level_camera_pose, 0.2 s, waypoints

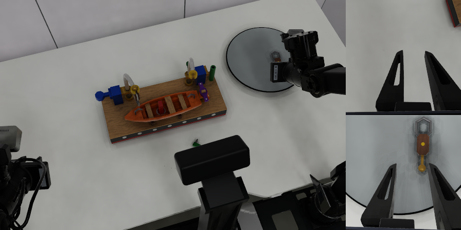R 293 848 572, -11 75 66, 99 5 10, 38. L -286 717 259, -3 71 70, 100 0 5, 29. Camera 902, 0 89 45, 100 0 0
R573712393489575566599505510038 L428679315497571570600500505029

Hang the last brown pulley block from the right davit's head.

R575712394491575566600505508039
